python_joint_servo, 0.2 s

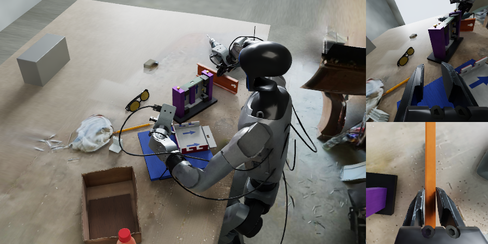R joints -43 -84 53 46 87 44 21, 271 -449 69, 47 -14 -87, -32 -95 -2, 16. L joints -48 42 -39 8 -33 2 -41, 340 -21 138, 28 -94 -22, -94 -22 -26, 24. Camera -112 938 1047, 28 -70 -66, -93 -38 0
right.servo_j([-0.759, -1.463, 0.918, 0.805, 1.520, 0.772, 0.360])
right.gripper.move(0.016)
left.servo_j([-0.831, 0.733, -0.687, 0.133, -0.581, 0.040, -0.724])
left.gripper.move(0.024)

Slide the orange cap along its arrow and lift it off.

right.servo_j([-0.759, -1.458, 0.919, 0.823, 1.516, 0.765, 0.364])
right.gripper.move(0.000)
